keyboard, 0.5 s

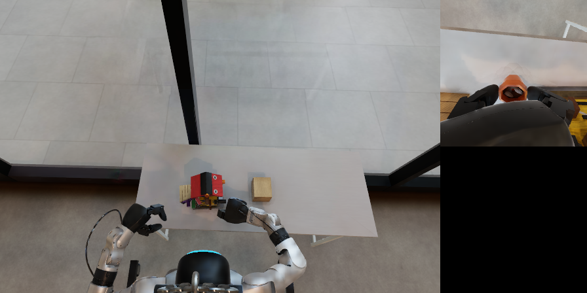R 66 1058 242, 0 97 25, -100 1 -5, 38, tips -21 64 130, -23 108 124, -51 43 53. L -181 903 173, 71 70 -7, 46 -39 79, 17, tips 19 69 125, 14 88 123, 47 33 51. Camera 1110, 1 89 45, 100 -2 0

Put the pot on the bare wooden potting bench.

R> d11 r32 w1 x37 L> d24 r34 w25 k9 q7 l11 z40 thumb 2 -18 4 index 4 14 4
